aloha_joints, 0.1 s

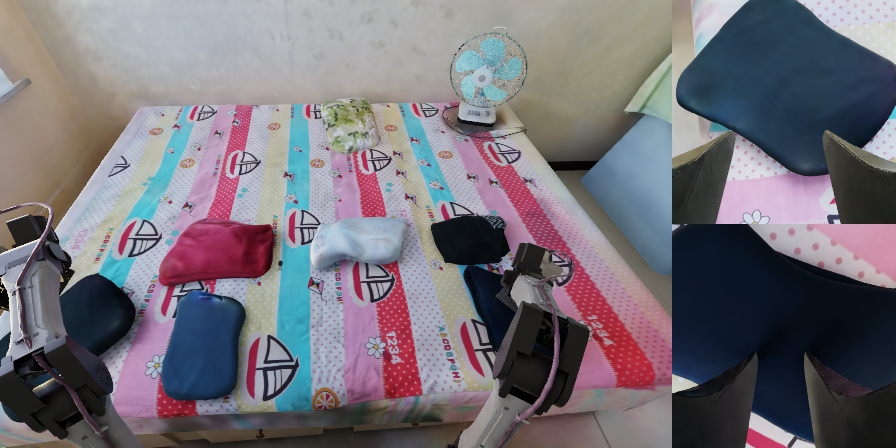R joints -32 112 78 -23 19 21, 366 -558 65, 26 -55 -79, -86 -50 6, 38. L joints 32 118 119 -59 -39 -42, 367 609 224, 3 76 -65, 100 -7 -3, 72. Camera -58 -37 894, 68 -4 -73, -7 -100 -1
[0.554, 2.058, 2.086, -1.022, -0.678, -0.726, 0.83, -0.561, 1.957, 1.368, -0.410, 0.330, 0.370, 0.44]

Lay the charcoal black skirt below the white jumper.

[0.632, 2.260, 2.204, -1.023, -0.604, -0.804, 0.71, -0.541, 1.831, 1.483, -0.571, 0.308, 0.362, 0.57]
